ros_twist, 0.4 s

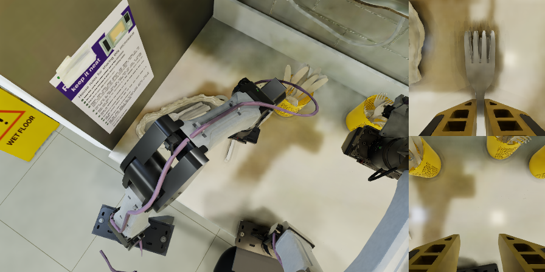R 219 -316 228, 31 -12 -94, -38 -93 -1, 38. L 286 -69 32, 2 3 -100, -23 -97 -4, 6. Camera 63 12 760, 28 1 -96, 9 -100 1

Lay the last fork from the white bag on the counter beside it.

right_twist: {linear: {x: 0.000, y: 0.000, z: 0.000}, angular: {x: 0.00, y: 0.00, z: 0.00}}
right_gripper: {position: 0.039}
left_twist: {linear: {x: 0.001, y: -0.001, z: -0.006}, angular: {x: 0.00, y: 0.00, z: 0.00}}
left_gripper: {position: 0.001}
